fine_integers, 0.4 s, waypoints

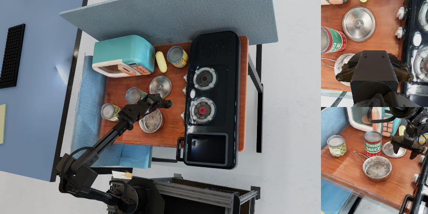R 333 -77 84, 30 11 -95, 7 -99 -9, 40. Camera 160 -499 892, 17 46 -87, 11 -89 -45
33282,-7665,8380,-30014,-764,-4675,3974

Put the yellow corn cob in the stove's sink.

42942,-4381,5658,-27598,-2606,-11113,3838
